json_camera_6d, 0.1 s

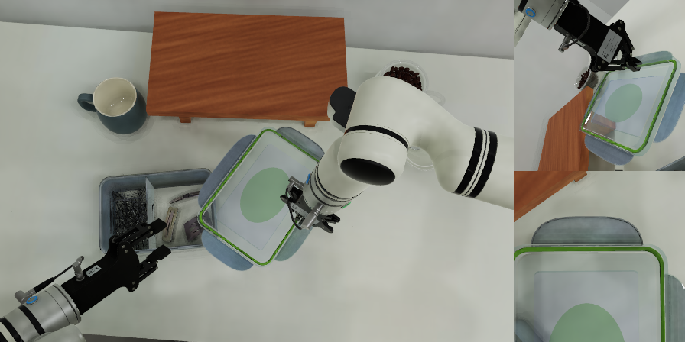R 69 71 719, -12 31 94, 82 57 -8, 2. L -141 99 657, 65 -44 62, 1 81 58, 44. Camera 851, 2 -30 -95
{"right": {"position": [0.069, 0.071, 0.719], "rotation": [0.561, -0.762, 0.322, 0.819, 0.568, -0.084], "gripper": 0.002}, "left": {"position": [-0.141, 0.099, 0.657], "rotation": [0.760, 0.372, -0.533, 0.007, 0.815, 0.580], "gripper": 0.044}}

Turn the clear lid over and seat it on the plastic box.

{"right": {"position": [0.073, 0.060, 0.711], "rotation": [0.301, -0.884, 0.357, 0.943, 0.332, 0.028], "gripper": 0.001}, "left": {"position": [-0.116, 0.102, 0.650], "rotation": [0.705, 0.537, -0.462, -0.056, 0.693, 0.719], "gripper": 0.044}}
